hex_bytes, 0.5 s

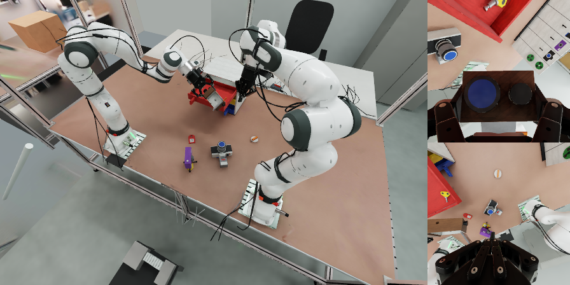R 140 635 743, -25 92 -29, 61 -9 -79, 0. L -17 721 892, 70 57 -44, 72 -59 38, 73. Camera 1069, 0 81 59, 100 0 0

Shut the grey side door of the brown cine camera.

78D78A8709946E27E1FFF8AB8AF8DD67F8189D3A03
